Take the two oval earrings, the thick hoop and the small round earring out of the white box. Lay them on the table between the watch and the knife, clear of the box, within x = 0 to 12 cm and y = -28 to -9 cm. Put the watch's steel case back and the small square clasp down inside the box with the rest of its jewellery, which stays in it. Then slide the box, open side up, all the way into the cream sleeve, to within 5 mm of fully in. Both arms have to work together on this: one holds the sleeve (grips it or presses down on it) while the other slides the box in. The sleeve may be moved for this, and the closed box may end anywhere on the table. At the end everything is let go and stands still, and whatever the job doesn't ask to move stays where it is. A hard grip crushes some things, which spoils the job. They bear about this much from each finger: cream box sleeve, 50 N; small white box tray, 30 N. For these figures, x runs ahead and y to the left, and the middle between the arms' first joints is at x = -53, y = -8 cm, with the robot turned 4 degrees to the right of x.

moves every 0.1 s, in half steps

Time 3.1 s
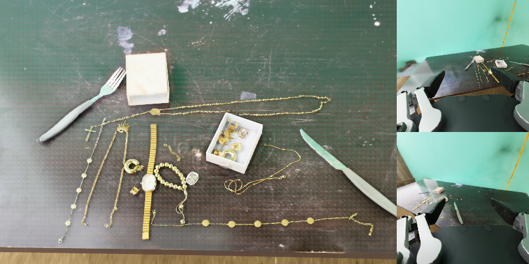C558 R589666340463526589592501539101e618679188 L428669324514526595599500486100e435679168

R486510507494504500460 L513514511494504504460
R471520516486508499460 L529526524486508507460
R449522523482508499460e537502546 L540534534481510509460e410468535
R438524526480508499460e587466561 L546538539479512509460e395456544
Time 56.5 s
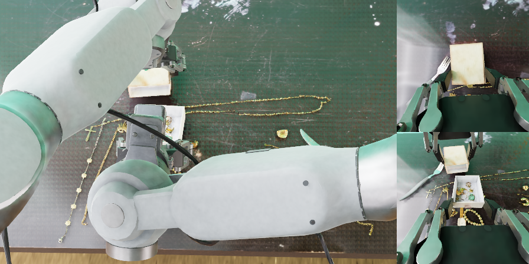C558 R486712379506575566600497495065e566626317 L480715413495594534599502510069e451615305

R477492509494492502500
R483492511496494502500
R488494507e502510500
R493498510e500514498
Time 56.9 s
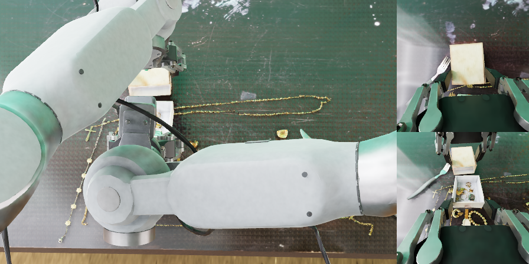C558 R482711380503576564600497499065e566626317 L481715413495594534600502510069e451615305

R497504512
R499502516
R497500516
R497500510
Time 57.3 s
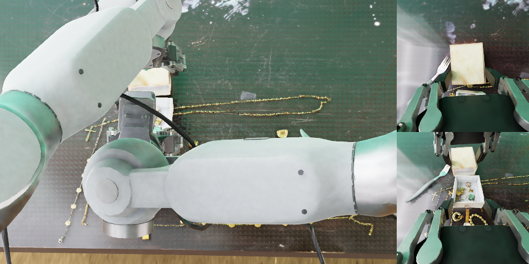C558 R482711383503577564600497499065e565628317 L480715413495594534599502510069e451615305

R498500504
hold
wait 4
R500500506
R497500512
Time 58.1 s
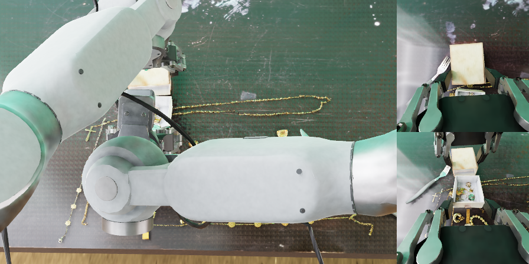C558 R482711384503577564600498499065e565628317 L480715413495594534599502510069e451615305

R497500514
R497500514
R499500514
R499500510e498516498
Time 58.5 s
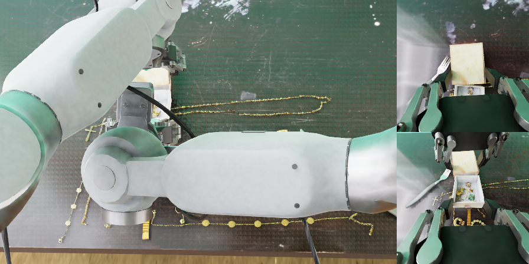C558 R481711387502576565600498499065e564628317 L480715413495594534599502510069e451615305

R500502504e500518498
R502504502
R502498504
R496490504
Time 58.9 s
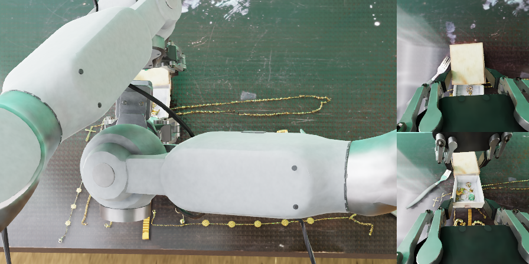C558 R481711387502577564600498499065e564630317 L480715413495594534599502510069e451615305

R490488501
R494490502
R496496506502502500500
R496500508504502500500
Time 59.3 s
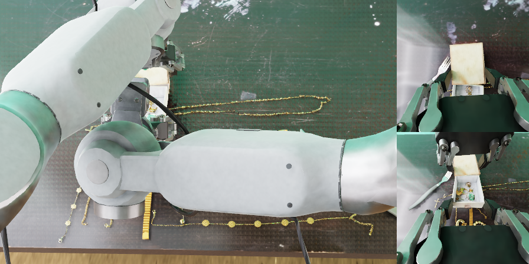C558 R480710388503576564600498498065e563630316 L480715413494594535599502510069e451615305

R497504510510498501500e504522496
R501508512514496501500e512526497 L504502498
R500510504510498503500 L506504498
R502508504508494502500 L504504498
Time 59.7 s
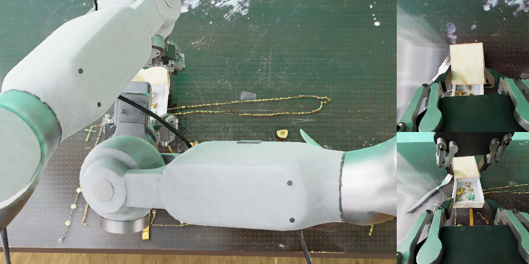C558 R480711390502571570600499499065e564633316 L480715413494594535599502510069e451615305

R502508506510490503500
R504508508510490503500
R502506504506492502500
R502506504506494500500e518524495
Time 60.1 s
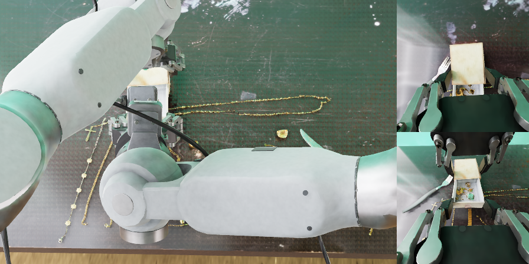C558 R481713392497567575600500505064e568635316 L480715413494594535599502510069e451615305

R501506510508492500500e520530495
R502508508508492502500
R502504506506496502500
R502504508506496502500
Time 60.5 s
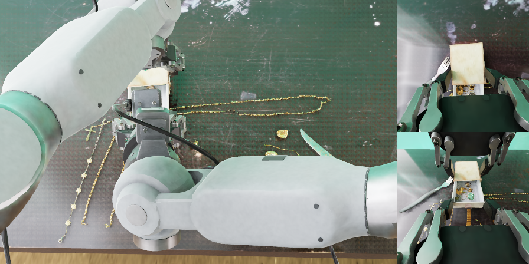C558 R481714393493563578600500509064e571639315 L480715413494594535599502510069e452615305

R501504512506496500500
R503506514506496500500e510522495
R501504514e506524494
R499504512
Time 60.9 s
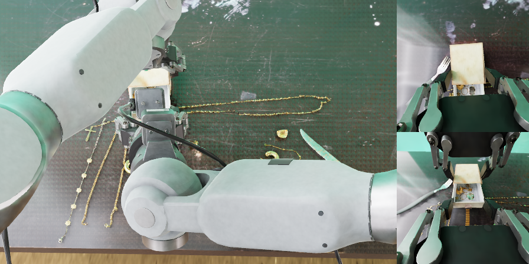C558 R482714396491560579599500511064e572641314 L480716413495594534599502510069e452615305

R497500510502500502500
R497500512 L498498502
R495502514 L496498502
R497502514502500500500e496518494
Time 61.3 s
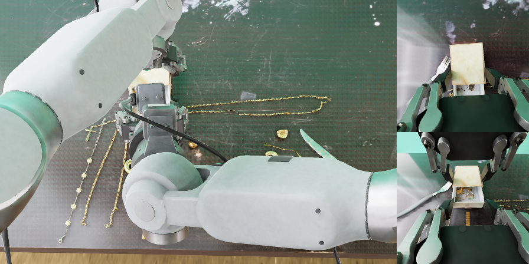C558 R482715399491559580599500511064e572642314 L480716413495594534599502510069e452615305

R497500512e498522494
R497502512
R497500512
R498500506
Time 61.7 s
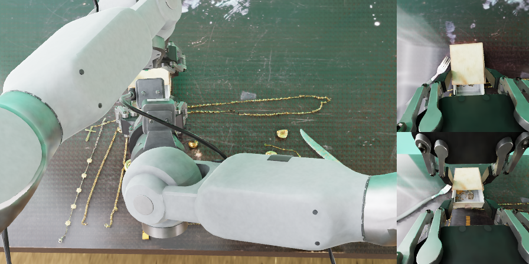C558 R482715401491559580599501511064e571645314 L480716413495594534599502510069e452615305

hold
hold
hold
R498500498500500500514
